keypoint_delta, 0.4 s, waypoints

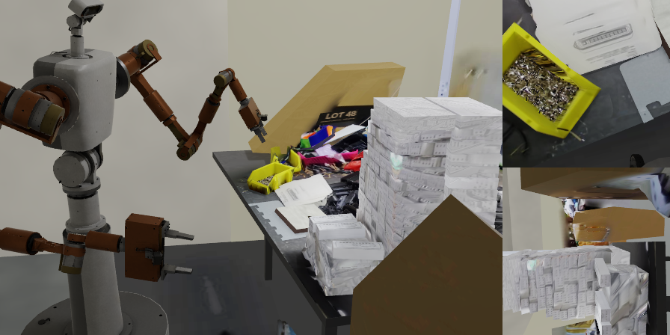R -155 645 1152, 99 8 -15, -8 100 1, 84. L 48 623 2076, 48 88 -4, -10 0 -100, 84. Base. Camera 876, 0 34 94, 100 0 0

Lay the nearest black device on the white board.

R500500500500500500500500500 L500500500500500500500500501 B519494479
